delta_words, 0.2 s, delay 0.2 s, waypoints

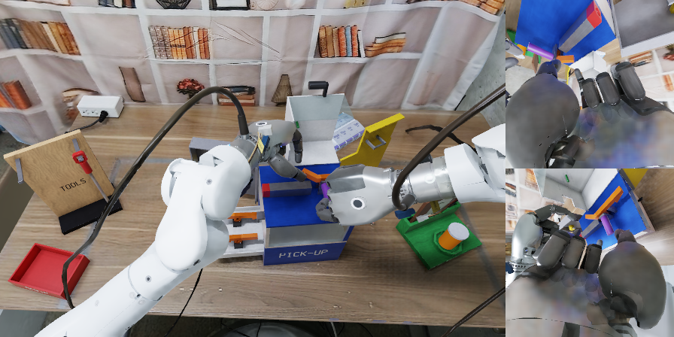R 162 516 338, -5 71 70, 100 0 7, 32, tips -56 -136 238, -53 -176 237, -21 -135 138, -1 -137 134, 13 -143 127. L 91 501 404, 41 91 3, -9 0 100, 29, tips -64 146 218, -64 185 218, -33 154 123, -15 157 118, 1 164 112. Camera 789, 0 78 63, 100 0 0

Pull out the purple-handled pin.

R left 5 down 4 near 4 tipaway 0 open 2t500500500i500500500 L down 1 near 1 tipaway 0 open 2t500501500i500499500
